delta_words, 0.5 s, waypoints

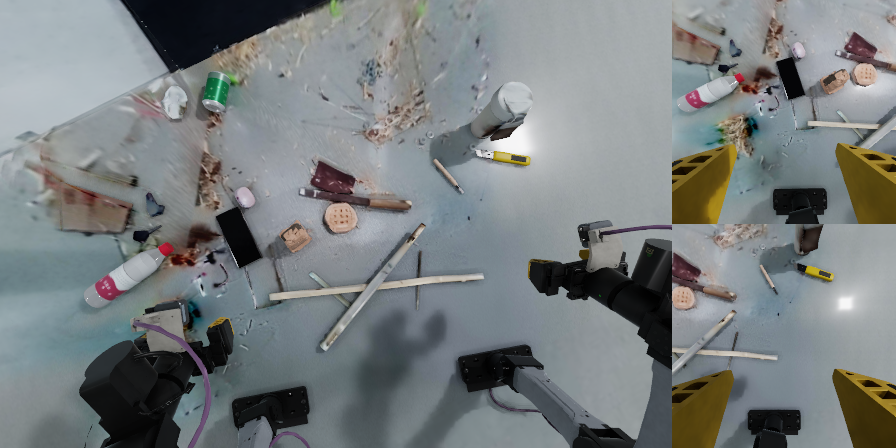R 440 616 3, -9 89 44, 98 1 18, 93. L -255 607 -121, -8 88 47, 99 1 16, 93. Camera 913, 1 99 11, 100 -1 0

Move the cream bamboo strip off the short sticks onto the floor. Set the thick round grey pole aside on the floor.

R left 47 down 43 near 13 ccw 18 close 43 L right 62 down 43 near 5 tipaway 1 cw 10 close 41
